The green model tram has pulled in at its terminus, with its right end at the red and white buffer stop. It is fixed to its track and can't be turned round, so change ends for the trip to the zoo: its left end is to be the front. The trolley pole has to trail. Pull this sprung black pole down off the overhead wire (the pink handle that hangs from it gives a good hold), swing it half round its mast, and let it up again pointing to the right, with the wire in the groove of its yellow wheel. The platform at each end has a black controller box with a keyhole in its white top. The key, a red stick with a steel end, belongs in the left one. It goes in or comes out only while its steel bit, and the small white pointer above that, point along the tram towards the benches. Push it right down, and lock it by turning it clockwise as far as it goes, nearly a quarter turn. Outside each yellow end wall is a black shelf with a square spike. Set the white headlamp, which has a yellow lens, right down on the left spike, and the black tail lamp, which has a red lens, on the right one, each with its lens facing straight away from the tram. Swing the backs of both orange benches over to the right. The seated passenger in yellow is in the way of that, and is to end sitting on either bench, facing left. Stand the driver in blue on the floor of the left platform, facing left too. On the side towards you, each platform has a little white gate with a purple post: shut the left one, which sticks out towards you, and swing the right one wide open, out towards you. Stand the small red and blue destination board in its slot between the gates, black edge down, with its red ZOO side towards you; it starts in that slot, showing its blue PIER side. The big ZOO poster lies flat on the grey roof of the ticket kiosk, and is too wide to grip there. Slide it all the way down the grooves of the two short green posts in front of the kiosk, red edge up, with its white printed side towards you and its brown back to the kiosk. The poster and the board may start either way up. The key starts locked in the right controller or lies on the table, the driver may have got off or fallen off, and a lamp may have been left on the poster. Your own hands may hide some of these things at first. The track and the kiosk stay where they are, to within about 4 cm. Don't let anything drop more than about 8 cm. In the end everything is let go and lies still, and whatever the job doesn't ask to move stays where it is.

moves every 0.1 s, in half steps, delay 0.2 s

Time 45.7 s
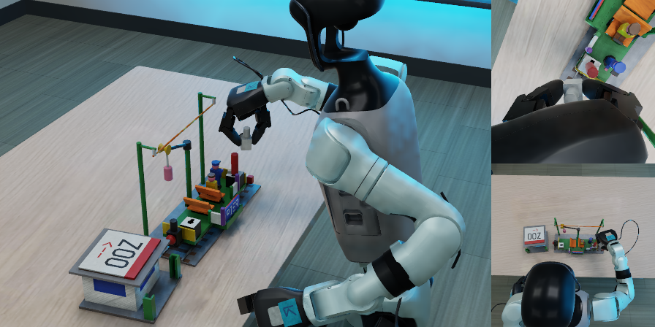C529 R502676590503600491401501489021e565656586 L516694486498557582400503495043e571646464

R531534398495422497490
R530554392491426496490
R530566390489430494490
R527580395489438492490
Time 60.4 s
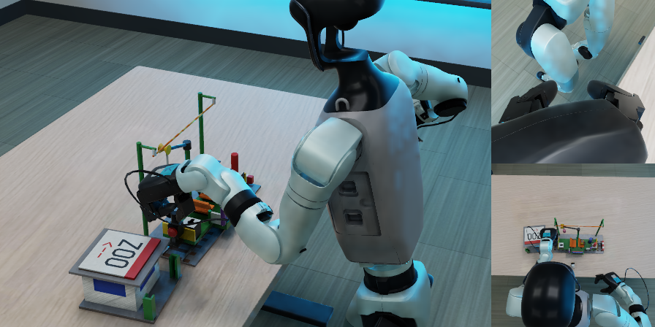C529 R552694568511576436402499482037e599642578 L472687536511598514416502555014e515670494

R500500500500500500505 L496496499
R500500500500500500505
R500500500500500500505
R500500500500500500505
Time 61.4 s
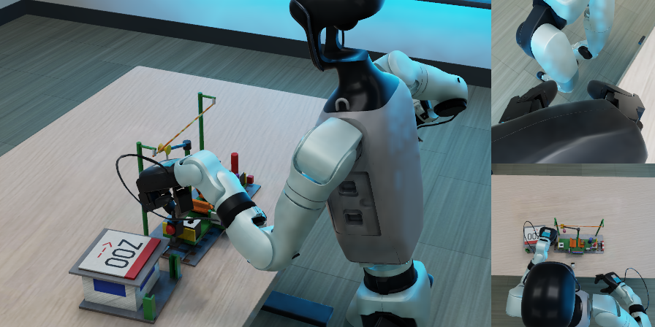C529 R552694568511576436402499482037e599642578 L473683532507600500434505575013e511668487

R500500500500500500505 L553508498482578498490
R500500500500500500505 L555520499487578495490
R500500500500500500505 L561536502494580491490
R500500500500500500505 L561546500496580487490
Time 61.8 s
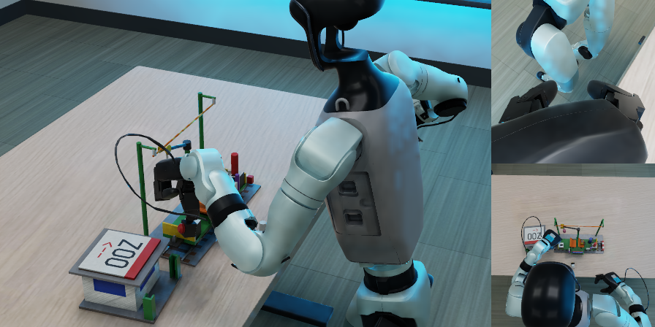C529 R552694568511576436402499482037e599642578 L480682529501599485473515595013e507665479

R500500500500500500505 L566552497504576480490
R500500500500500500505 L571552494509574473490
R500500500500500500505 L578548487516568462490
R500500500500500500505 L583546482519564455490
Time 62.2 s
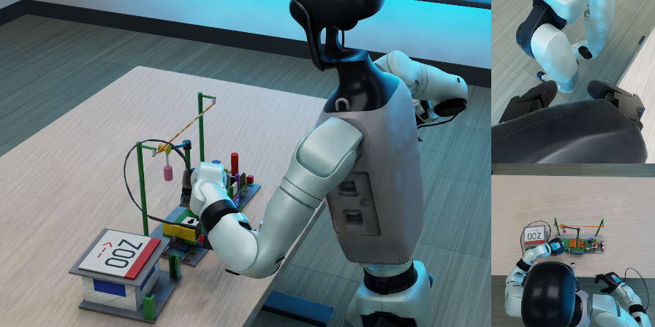C529 R552694568511576436402499482037e599642578 L488689529498598482515518597013e505663475

R500500500500500500505 L556526487515540466490
R500500500500500500505 L528510491508518479490
R500500500500500500505 L507498497504502491490
R500500500500500500505 L500496498503498495490
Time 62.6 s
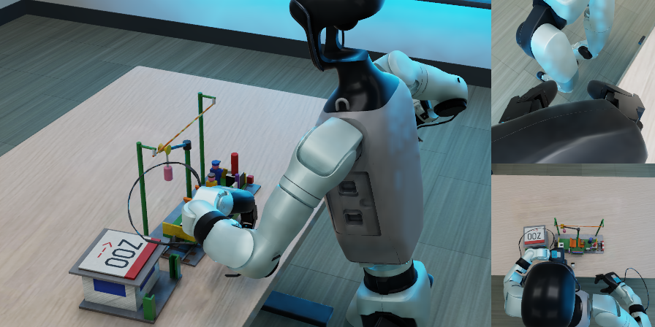C529 R552694568511576436402499482037e599642578 L500697526512599489553503585013e504661474

R500500500500500500505 L498494500503496495490
R500500500500500500505 L498496500503496495490
R500500500500500500505 L500496502503496495490
R500500500500500500505
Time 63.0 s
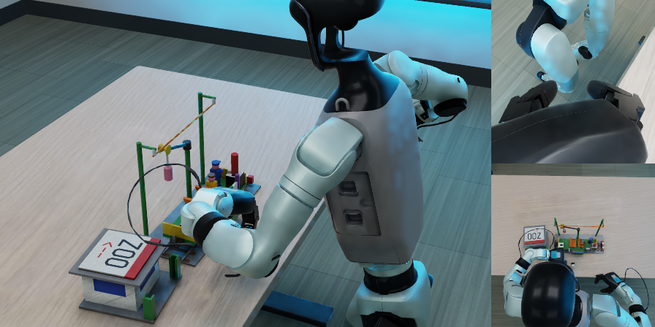C529 R552694568511576436402499482037e599642578 L501697525514599490554501584013e504661474

R500500500500500500505
R500500500500500500505
R500500500500500500505
R500500500500500500505 L500506500
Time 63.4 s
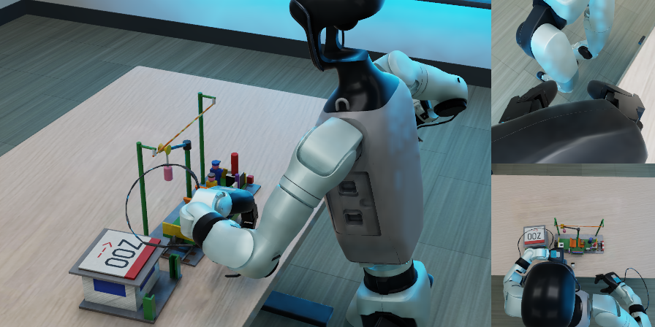C529 R552694568511576436402499482037e599642578 L500696526516598491552500585013e504661474

R500500500500500500505 L500512500
R500500500500500500505 L500512500
R500500500500500500505 L500516498
R500500500500500500505 L500516498
R500500500500500500505 L500514498
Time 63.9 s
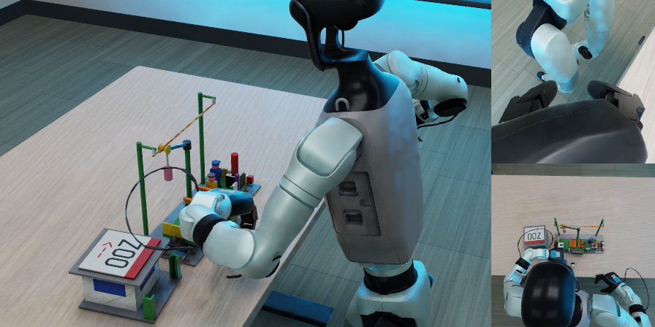C529 R552694568511576436402499482037e599642578 L500698526516598492552499586013e504662474

R500500500500500500505 L500516498
R500500500500500500505 L502518500
R500500500500500500505 L502516498
R500500500500500500505 L500500500500500500490
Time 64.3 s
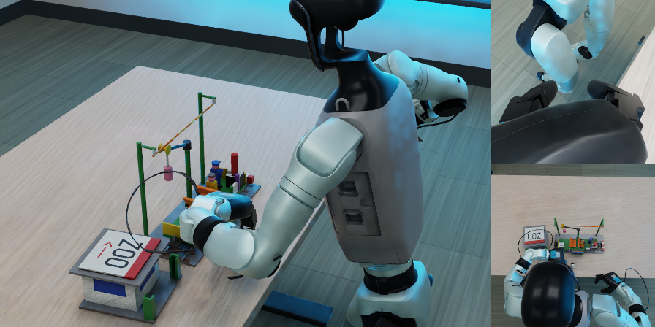C529 R552694568511576436402499482037e599642578 L500699526517598493552498586013e504662474

R500500500500500500505 L500500500
R500500500500500500505 L500500500
R500500500500500500505
R500500500500500500505
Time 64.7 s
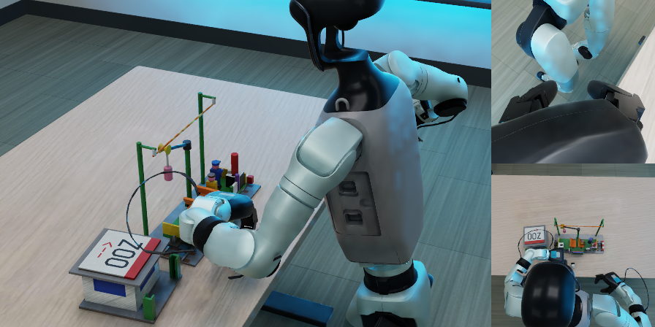C529 R552694568511576436402499482037e599642578 L500699526517598494552497585013e504662475

R500500500500500500505 L500500500500500500523
R500500500500500500505 L500500500500500500523
R500500500500500500505 L500500500502500500520
R500500500500500500505 L500500500502500500513
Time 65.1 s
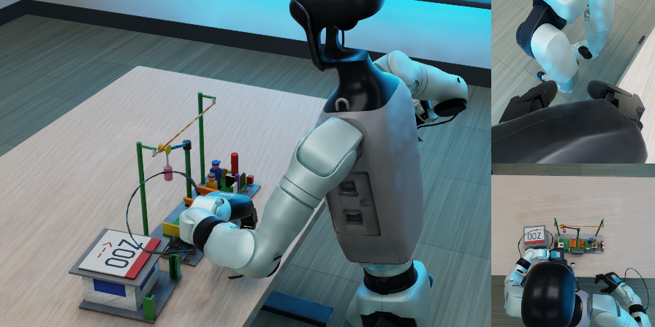C529 R552694568511576436402499482037e599642578 L500699526517598493552497585016e504662475

R500500500500500500505 L500500500500500500510
R500500500500500500505 L498500500500500502508
R500500500500500500505 L498500500500502502506
R500500500500500500505 L500500500500502502506
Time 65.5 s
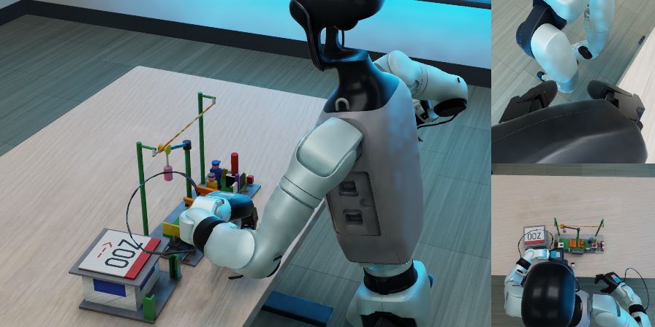C529 R552694568511576436402499482037e599642578 L501699527518598494552496585025e504662475

R500500500500500500505 L500500500500500502505
R500500500500500500505 L500500500500500500505
R500500500500500500505 L500500500500500500505
L500500498500500500505
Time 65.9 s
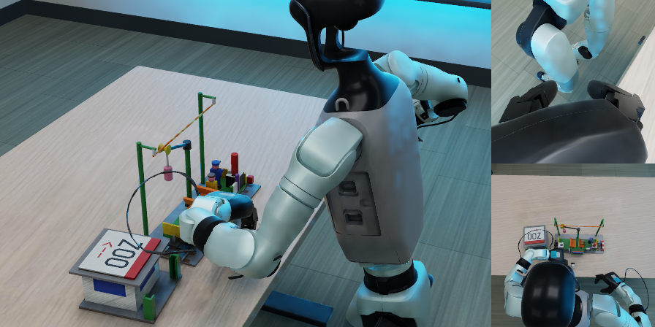C529 R552694568511576436402499482037e599642578 L500699526517598494552497585027e504662475

L500500500500500500505
L498480498501496496505
L499460496504492491505
L513458484516474471505
L526470473523460456505
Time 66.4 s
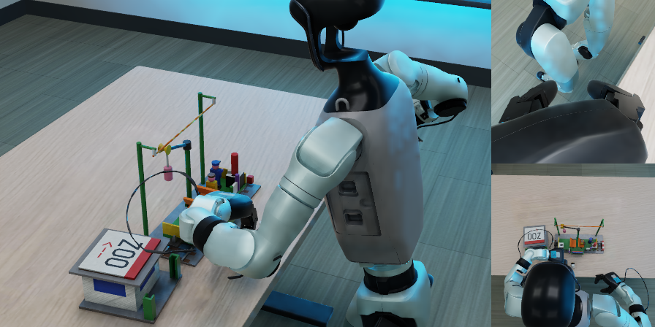C529 R552694568511576436402499482037e599642578 L500698526517598493551497586027e505662473

L528484461523446447505
L522484460522440449505
L518490453516436450505
L514492448514434452505
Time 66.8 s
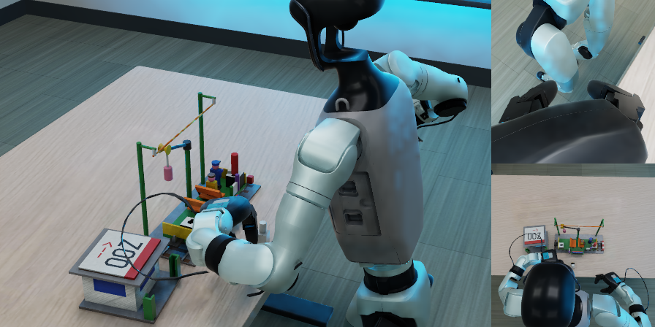C529 R552694568511576436402499482037e599642578 L506695520542591509525479595027e512662465

L512496441509434455505
L512496437507432456505
L512496431502430460505
L512496427500428461505
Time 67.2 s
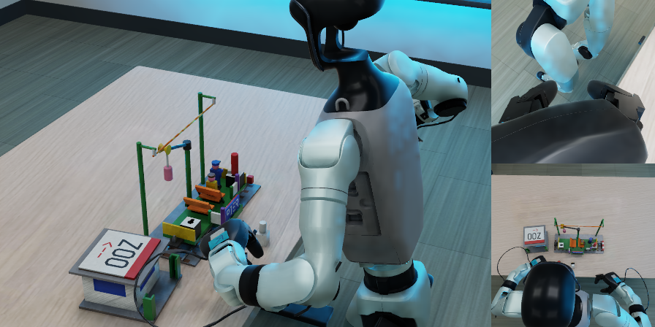C529 R552694568511576436402499482037e599642578 L511695510558574533479474594027e526660455

L512496421497428463505
L512496417495426464505
L518494412490424467505
L518492408485424471505
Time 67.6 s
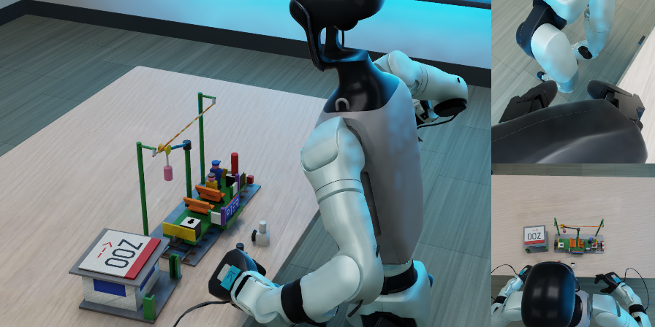C529 R552694568511576436402499482037e599642578 L514695498555561557437486576027e540652448

L508494438489452482505
L500496471495478493505
L499498494500494498505
L505500495498496498505
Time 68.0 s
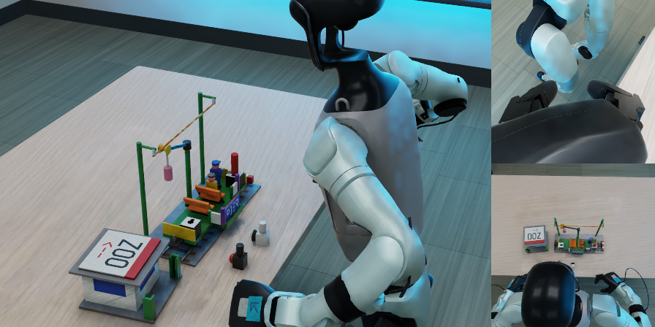C529 R552694568511576436402499482037e599642578 L517694486541558571413502549027e551644446

L507502495499498496505
L507502495499498496505
L507502495498498498505
L507502495498500498505
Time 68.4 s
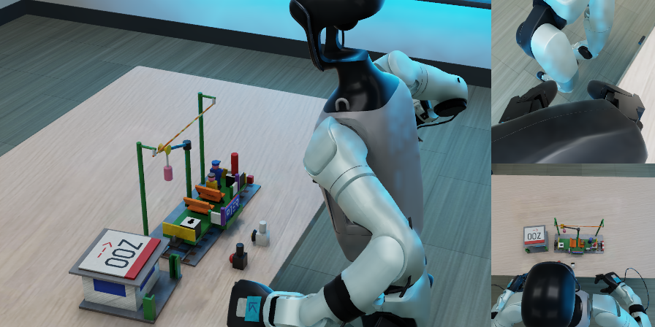C529 R552694568511576436402499482037e599642578 L516694486539558572412501547027e552644446

L505502497500500498505
L502500498500500500505
L500500500500500500505
L500500502500500500505
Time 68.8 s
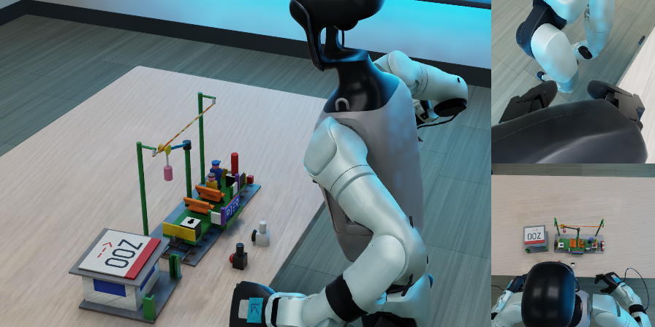C529 R552694568511576436402499482037e599642578 L517694485539558572412502547027e552643446

L500500502500500500505
L500500502500500500505
R463500468491486513500 L500500500500500500505
R427500438483472525500 L500500500500500500505
R405498412480456531500 L500500500500500500505
R411498405480448527500 L500500500500500500505
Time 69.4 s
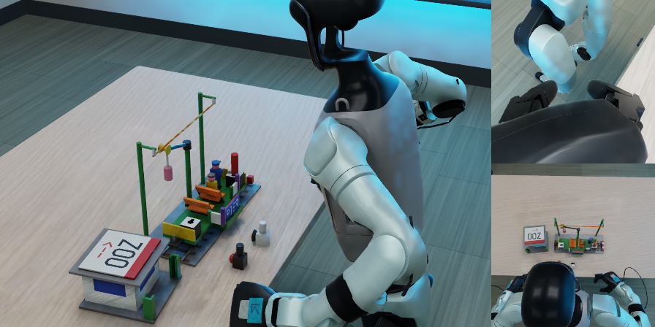C529 R551694567511576436402498481037e599642578 L517694485539558572412502547027e552643446

R416496402489442524500 L500500500500500500505
R416494402495438524500 L500500500500500500505
R416492402508436522500 L500500500500500500505
R415490404516434522500 L500500500500500500505
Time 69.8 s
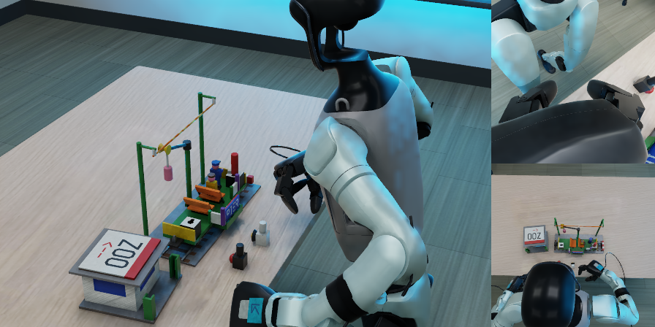C529 R530692551515572432416473453037e581657579 L517694485539558572412502547027e552643446

R411496415533438517500 L500500500500500500505
R407502426546442513500 L500500500500500500505
R407510447562456506500 L500500500500500500505
R407516463571466504500 L500500500500500500505
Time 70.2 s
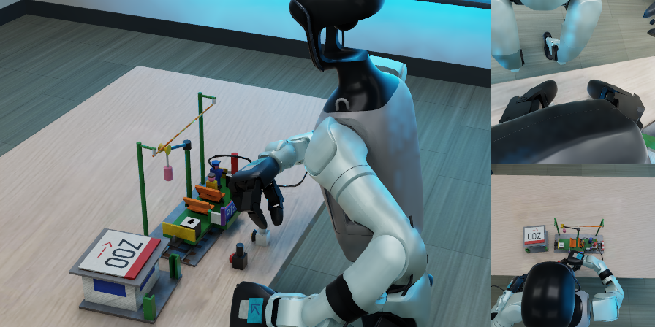C529 R515690537526579445441468426037e561663578 L517694485539558572412502547027e552643446

R442516482551482500500 L500500500500500500505
R475512495527492499500 L500500500500500500505
R496504501508498500500 L500500500500500500505
R494494499 L500500500500500500505
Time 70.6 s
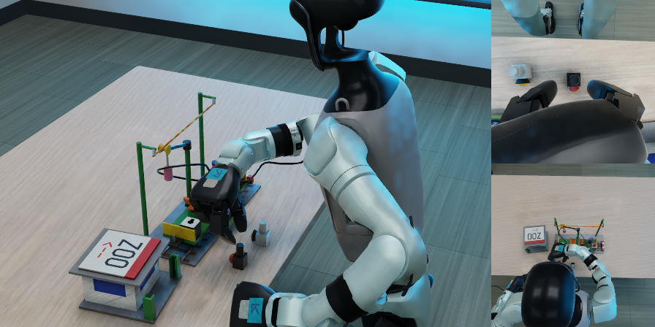C529 R499692530532593483461497408037e538659571 L517694485539557572412502547027e552643446

R495492497
R493492495
R493492496
R494494499
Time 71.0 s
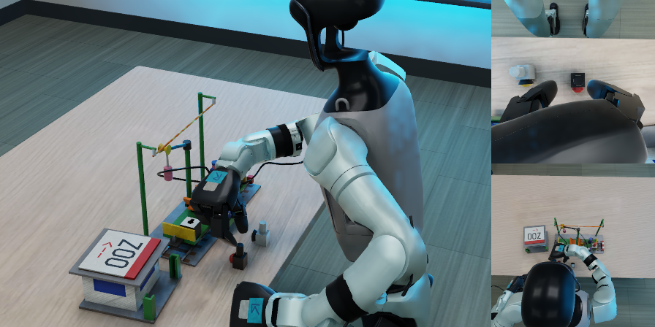C529 R499693530533593485461499408037e538659571 L517694485539557572412502547027e552643446

R498496500
hold
hold
hold
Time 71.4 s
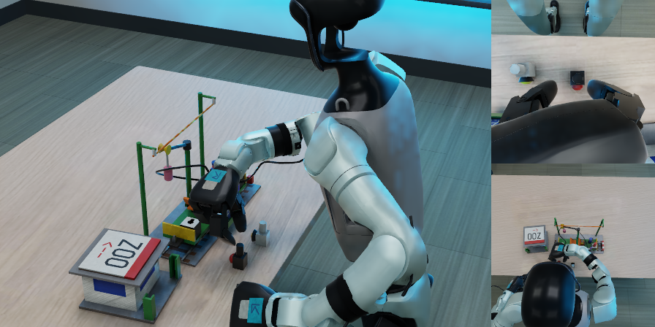C529 R499692530532594486461500408037e537659571 L517694485539557572412502547027e552643446

hold
R501518494
R504532491
R504532493
R507532495
